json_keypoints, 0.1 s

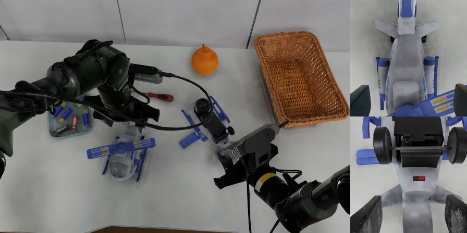R 307 -110 70, 66 47 -59, 58 -82 0, 45. L 329 134 142, 0 -1 -100, -14 -99 1, 68. Camera 16 0 761, 48 4 -88, 7 -100 0
{"right": {"points": [227.3, -165.9, 140.0, 288.0, -83.0, 69.8, 325.7, -136.4, 69.8]}, "left": {"points": [329.1, 136.0, 261.8, 323.1, 90.8, 142.4, 335.7, 178.0, 141.3]}}

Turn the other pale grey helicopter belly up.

{"right": {"points": [208.8, -179.9, 155.8, 269.0, -97.1, 85.1, 306.8, -150.6, 85.1]}, "left": {"points": [329.1, 136.0, 261.8, 323.1, 90.6, 142.4, 335.7, 178.2, 141.3]}}
